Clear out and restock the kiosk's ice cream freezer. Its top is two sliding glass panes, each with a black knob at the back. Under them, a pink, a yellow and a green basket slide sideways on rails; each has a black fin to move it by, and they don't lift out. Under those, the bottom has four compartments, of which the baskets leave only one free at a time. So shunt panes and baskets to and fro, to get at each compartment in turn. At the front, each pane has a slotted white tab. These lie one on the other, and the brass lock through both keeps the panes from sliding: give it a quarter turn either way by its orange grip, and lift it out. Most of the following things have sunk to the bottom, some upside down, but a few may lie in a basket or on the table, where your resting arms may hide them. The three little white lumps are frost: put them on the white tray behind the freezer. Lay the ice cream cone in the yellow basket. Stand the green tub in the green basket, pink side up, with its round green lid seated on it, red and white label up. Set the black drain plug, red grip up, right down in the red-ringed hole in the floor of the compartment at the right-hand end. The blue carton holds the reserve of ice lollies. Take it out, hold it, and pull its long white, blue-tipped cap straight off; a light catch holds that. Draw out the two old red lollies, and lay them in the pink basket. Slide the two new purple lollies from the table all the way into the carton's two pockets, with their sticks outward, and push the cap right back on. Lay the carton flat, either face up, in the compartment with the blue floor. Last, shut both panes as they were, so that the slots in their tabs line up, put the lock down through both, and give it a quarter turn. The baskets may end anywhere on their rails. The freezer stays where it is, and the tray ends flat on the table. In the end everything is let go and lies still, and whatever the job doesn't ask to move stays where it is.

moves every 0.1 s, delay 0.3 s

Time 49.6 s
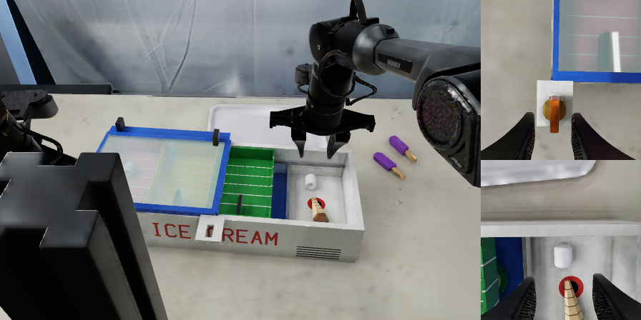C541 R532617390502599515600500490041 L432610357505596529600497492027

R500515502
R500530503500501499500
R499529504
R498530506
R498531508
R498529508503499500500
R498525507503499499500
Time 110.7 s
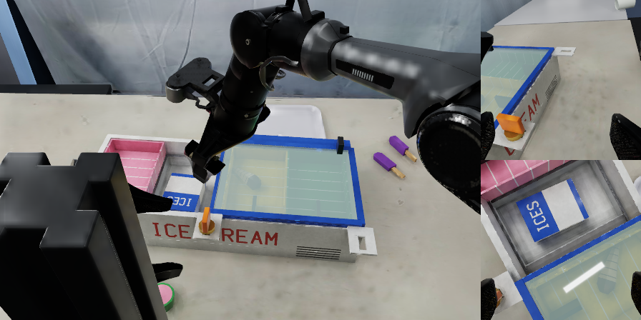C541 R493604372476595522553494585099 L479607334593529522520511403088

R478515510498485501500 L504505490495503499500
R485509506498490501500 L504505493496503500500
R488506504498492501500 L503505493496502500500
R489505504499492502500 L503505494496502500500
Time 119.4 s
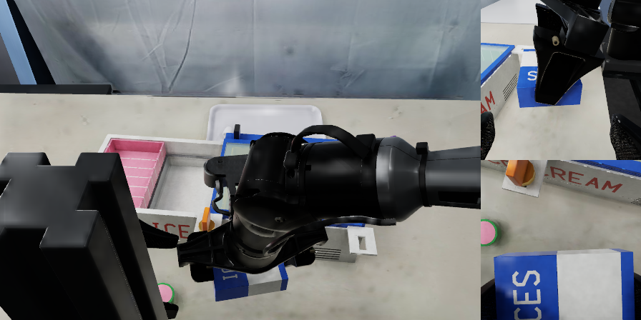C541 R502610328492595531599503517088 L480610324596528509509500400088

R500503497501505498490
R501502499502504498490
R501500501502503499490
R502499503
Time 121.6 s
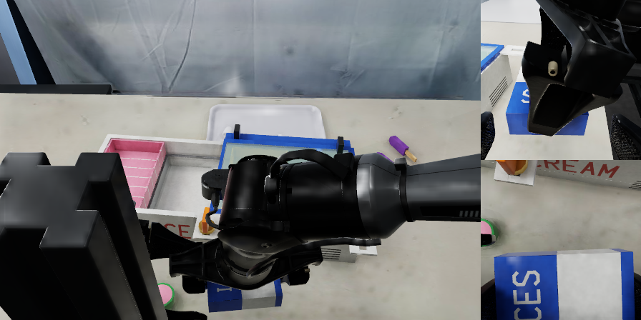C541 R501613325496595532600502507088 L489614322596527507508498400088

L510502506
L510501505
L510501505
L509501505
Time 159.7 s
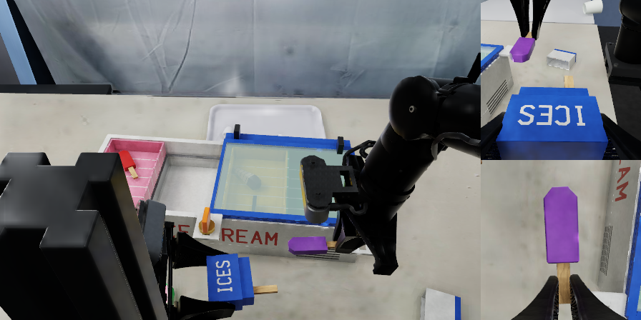C541 R535611336481598507499493600008 L496616324596528509509500400063

R488500494500500502493
R489499497
R490499498501500502493
R490499497
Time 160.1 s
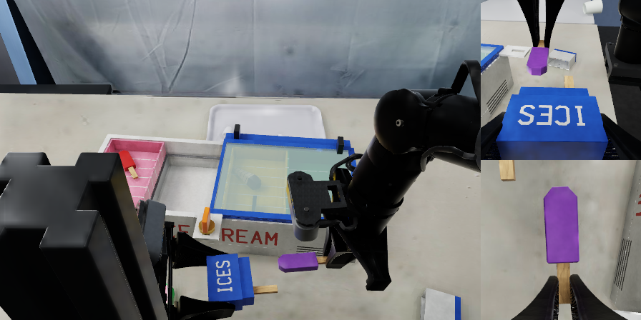C541 R531613332481598504494495600008 L496616324596528509509500400063

R490499497500500501493
R492499499
R494498501
R496498502
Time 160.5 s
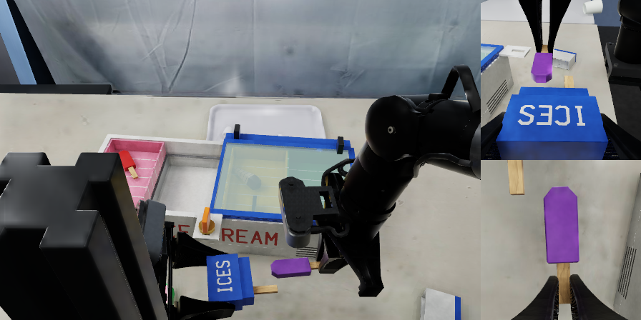C541 R529613330481598503493495600008 L496616324596528509509500400063

R497497503
R497497503
R497497503
R497497503
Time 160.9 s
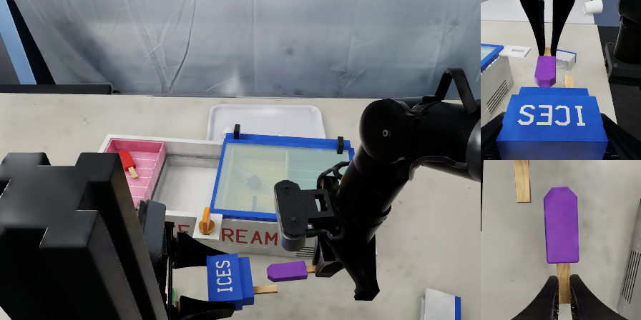C541 R528614329481598503493496600008 L496616324596528509509500400063

R497498502
R498498502
R498498501
hold
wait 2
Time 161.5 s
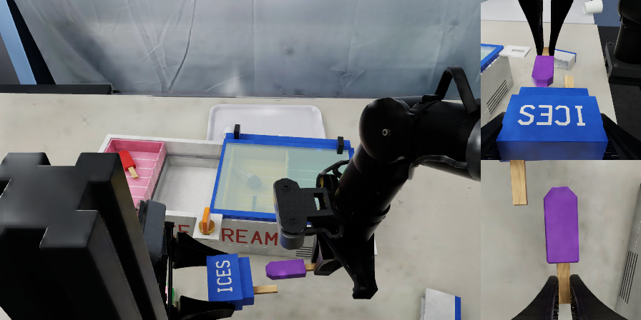C541 R527613330480598503493495600008 L496616324596528509509500400063

hold
R498500499
R496500499501500499493
R493500499
R493500500
R495501501
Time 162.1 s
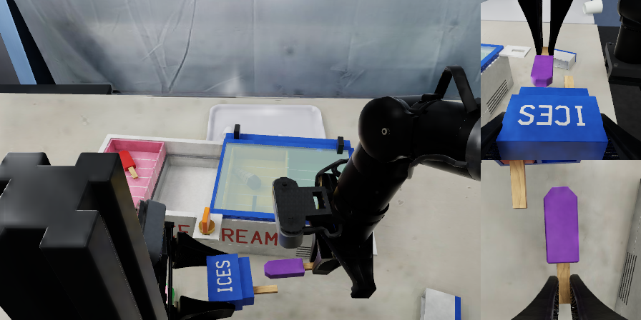C541 R526613330480598504493495600008 L496616324596528509509500400063

R495501501
R494501501
R495500501
R495500501
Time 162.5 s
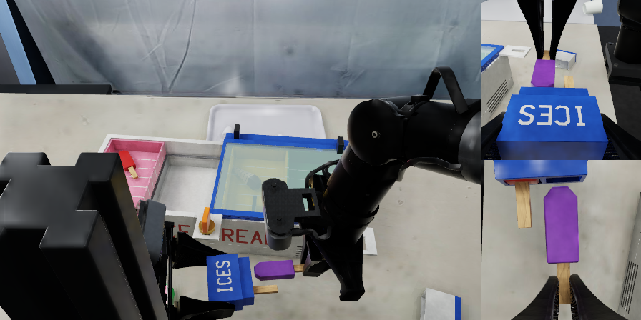C541 R523613329479598503494495600008 L496616324596528509509500400063

R495501501
R495501502
R494501501
R493500500
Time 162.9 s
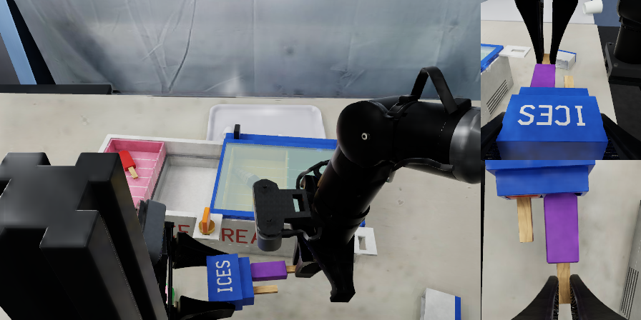C541 R521613329480598504494495600008 L496616324596528509509500400063

R494500500
R494501500
R494501500
R495501501
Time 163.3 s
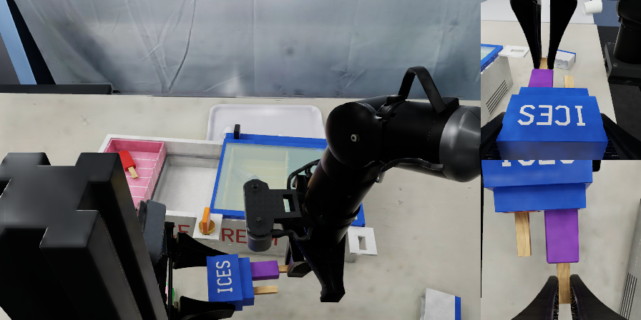C541 R518613329480598504494495600008 L496616324596528509509500400063

R495501501
R495501500
R495501501
R495501501
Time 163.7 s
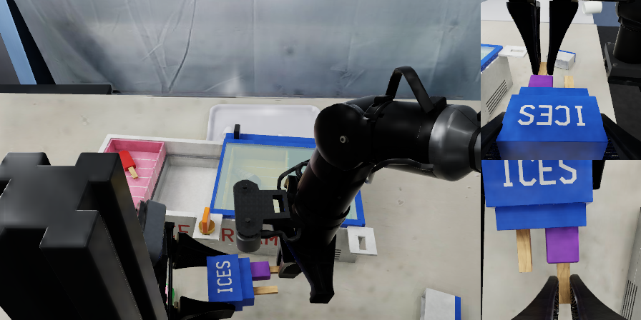C541 R516613328480598504494495600008 L496616324596528509509500400063

R494500501
R495500501
R495500501
R495501500
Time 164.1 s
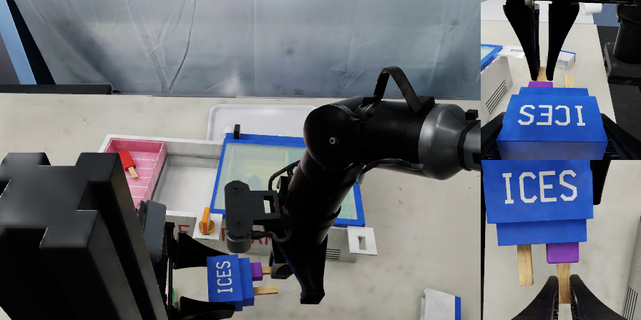C541 R513613328480598504494495600008 L496616324596528509509500400063

R495501500
R494501501
R494500501
R495500501
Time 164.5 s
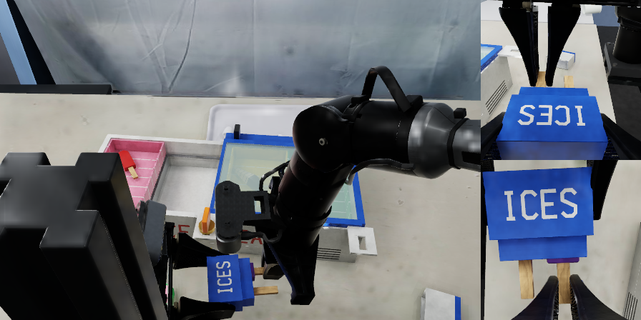C541 R511613328480598504494495600008 L496616324596528509509500400063

R497500501
R497500501
R497499501
R497499501
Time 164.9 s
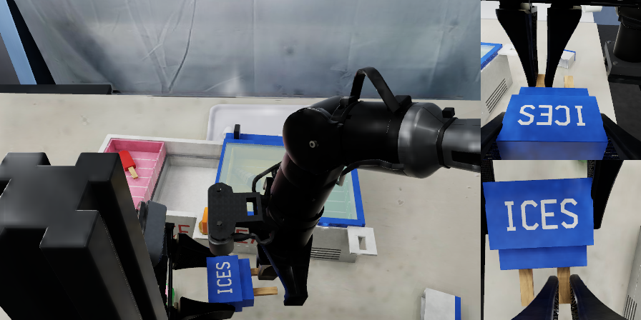C541 R509613328482598504494495600008 L496617324595529509509500400063

R497499501
R497499501
R497499500
R497499500
R498500500
R498500500
R498500500501500501514
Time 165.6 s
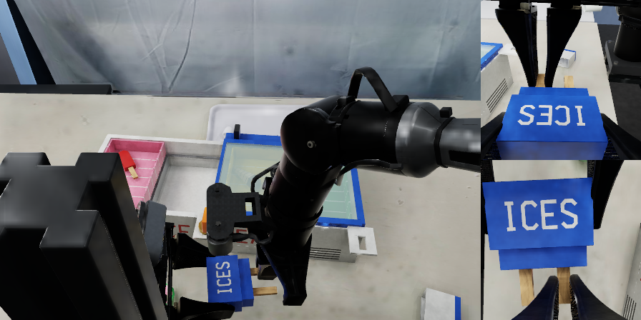C541 R509613328482598504494495600008 L496617324595529509509500400063

R498500500501500501513
R498500501500500501509
R503500501
R504501500
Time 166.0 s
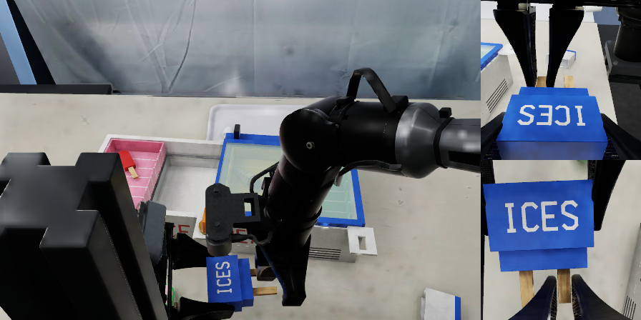C541 R508613328481598505493494600015 L496617324595529509509500400063

R504501500
R509491500
R513482500
R512484494
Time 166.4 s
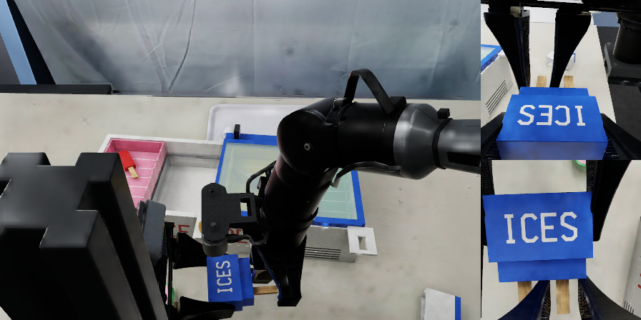C541 R507613328480598505493493600020 L496616324596528509509500400063

R508489489
R506495487499499501500
R505498487
R505501486
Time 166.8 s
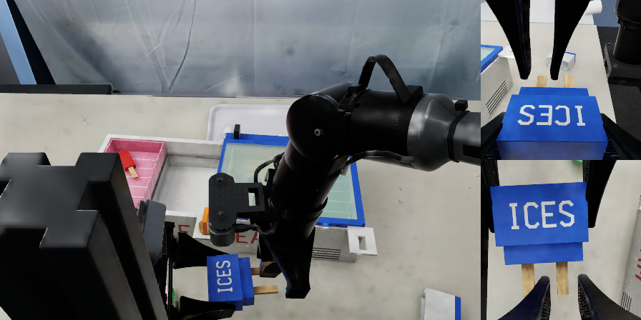C541 R510609328481598504494494600020 L496616324596528509509500400063

R504502486
R504501486498500499500
R504501488
R504501491
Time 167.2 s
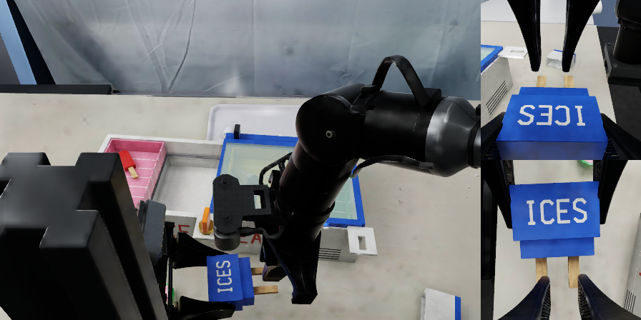C541 R510608325479598504494494600020 L496616324596528509509500400063

R504501494
R504501495
R504501495
R503501496
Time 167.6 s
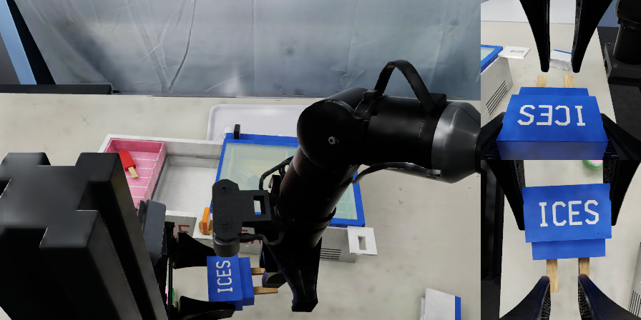C541 R510608323479598504494495600020 L496616324596528509509500400063

R502501497
hold
hold
hold
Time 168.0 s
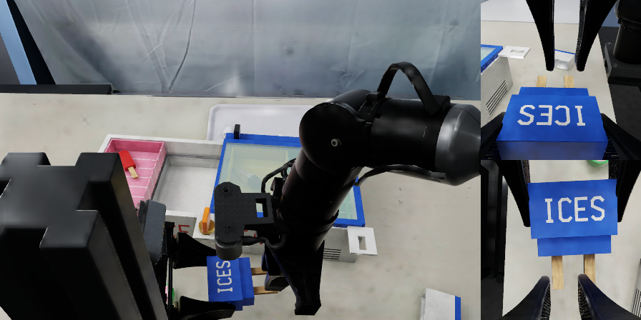C541 R511608322479598503494495600020 L496616324596528509509500400063

hold
R497509499
R495518498
R495519499
R495516502
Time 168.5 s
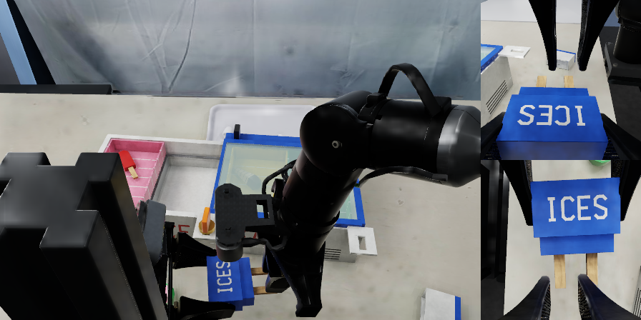C541 R511608322479598503494495600020 L496616324596528509509500400063

R496510503
R496505503
R497503503
R497503503
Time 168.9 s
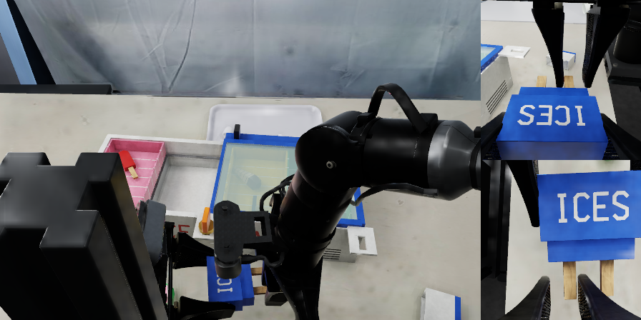C541 R511613320480598502493496600020 L496616324596528509509500400063

R497503503501500501481
R497502503501500501481
R498502501500500500493
R499501500500500500493
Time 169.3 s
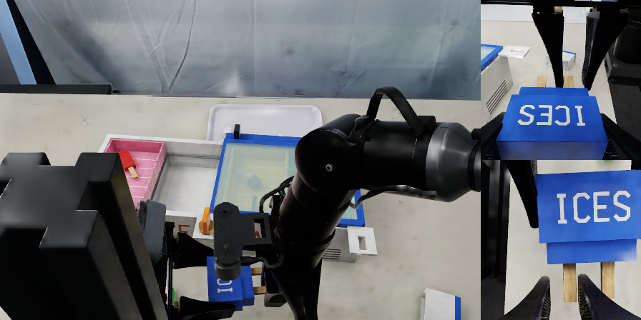C541 R511614321480598503494496600014 L496616324596528508509500400063

R499501500500500500493
hold
hold
R514500502
